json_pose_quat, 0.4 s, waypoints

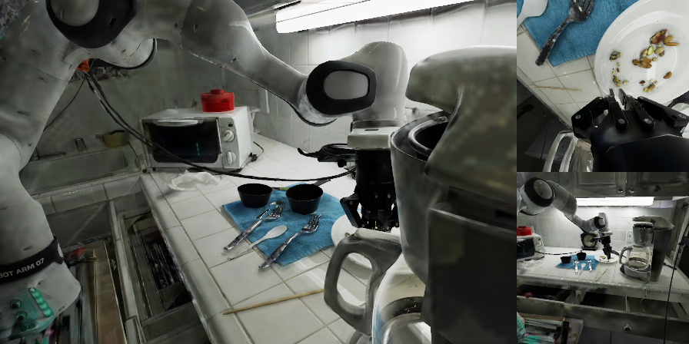R 561 -405 42, -23 -21 -95, 93 -33 -15, 19. Camera 162 -696 374, 47 81 -36, 85 -52 -7
{"arm": {"position": [0.561, -0.405, 0.042], "rotation": [0.019, 0.799, 0.580, -0.157], "gripper": 0.019}}

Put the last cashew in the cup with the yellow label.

{"arm": {"position": [0.564, -0.408, 0.012], "gripper": 0.018}}
